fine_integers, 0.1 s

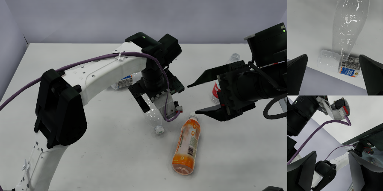R 199 -121 311, 45 45 -77, -75 -27 -60, 56. L 373 -28 123, 13 -18 -98, -45 86 -22, 91. Camera -115 4 709, 63 0 -78, 0 -100 0
19913,-12144,31062,-20781,13150,-1932,5603,37315,-2753,12280,-7352,29555,-3176,9103

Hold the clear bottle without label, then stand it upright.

20415,-12244,30657,-20482,13547,-2211,5716,36819,-996,11823,-6397,30134,-1681,9142
